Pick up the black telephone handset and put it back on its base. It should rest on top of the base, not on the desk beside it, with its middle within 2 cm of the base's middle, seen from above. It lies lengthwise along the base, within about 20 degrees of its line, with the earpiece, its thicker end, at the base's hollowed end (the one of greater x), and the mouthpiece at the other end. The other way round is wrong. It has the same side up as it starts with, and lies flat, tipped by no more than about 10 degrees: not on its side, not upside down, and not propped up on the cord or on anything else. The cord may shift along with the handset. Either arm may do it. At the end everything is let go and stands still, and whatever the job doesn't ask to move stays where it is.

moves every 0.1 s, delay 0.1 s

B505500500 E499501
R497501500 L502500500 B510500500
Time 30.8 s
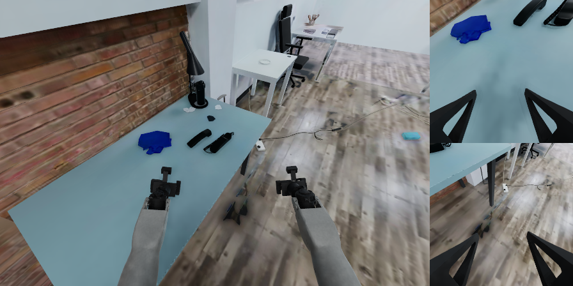C546 R592688363510565576599485500089e582654213 L440688363491562578599517498089e449654213 E500547

R497501500 L502500501 B515500500
B518500500
B520500500
B520500500
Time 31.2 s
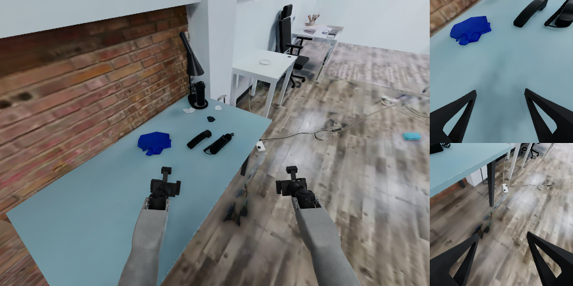C546 R592688364510565576599485500089e582654213 L440688364491562578599517498089e449654213 E500547

B520500500
B520500500
B520500500
B520500500
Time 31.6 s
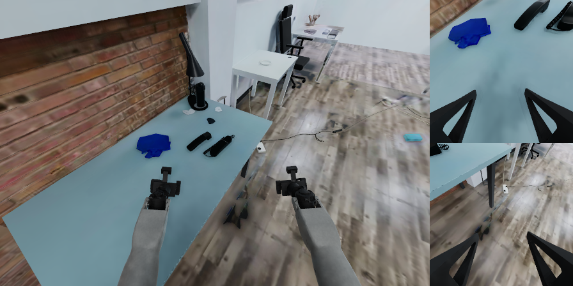C546 R588689360510565576599485500089e578655210 L436690359490562578599517499089e446655208 E500547

B520500500
B520500500
B520500500
B520500500
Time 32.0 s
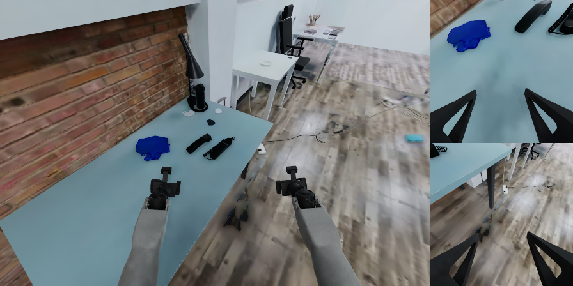C546 R588685361510565576599485500089e578651210 L436685361491562578599517498089e445651210 E500547

B520500500
B520500500
B520500500
B520500500
